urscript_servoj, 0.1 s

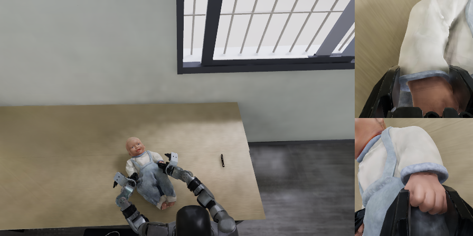R joints -69 11 27 51 90 26 -34, 369 158 105, 50 59 -63, 4 -75 -66, 28. L joints -22 31 43 3 -104 65 67, 300 312 91, 66 5 -75, 65 -54 54, 44. Camera -82 45 1227, 57 2 -82, 1 -100 -1
servoj([-1.2017, 0.1933, 0.4715, 0.8954, 1.5646, 0.4494, -0.5907]) # right
rq_move(168) # right
servoj([-0.3829, 0.5329, 0.7587, 0.0484, -1.8136, 1.1294, 1.1740]) # left
rq_move(116) # left

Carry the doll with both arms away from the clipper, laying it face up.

servoj([-1.1805, 0.2321, 0.4774, 0.8188, 1.5463, 0.3767, -0.6322]) # right
rq_move(255) # right
servoj([-0.3729, 0.5795, 0.8446, 0.0655, -1.8578, 1.1896, 1.1206]) # left
rq_move(253) # left
